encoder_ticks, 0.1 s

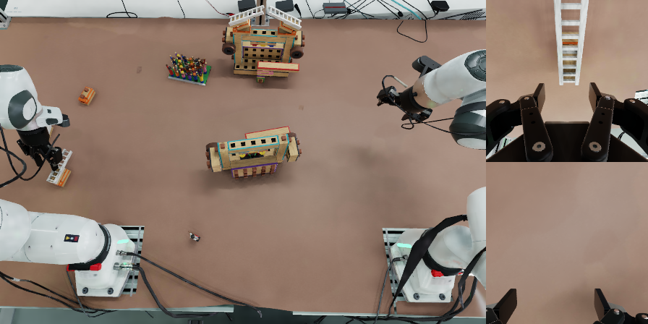R joints -92 66 109 -152 -75 112 95, 420 -410 202, 26 5 -97, -49 -86 -17, 88. L joints -3 1 30 -149 24 124 25, 256 735 103, -48 14 -86, -28 -96 0, 56. Camera -49 58 1044, 33 1 -95, 1 -100 -1
999,2802,3288,314,1190,3325,3135,88,2019,2059,2388,350,2321,3464,2333,56

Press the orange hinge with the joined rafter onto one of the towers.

999,2802,3288,314,1190,3325,3135,88,2033,2114,2402,312,2331,3560,2335,56
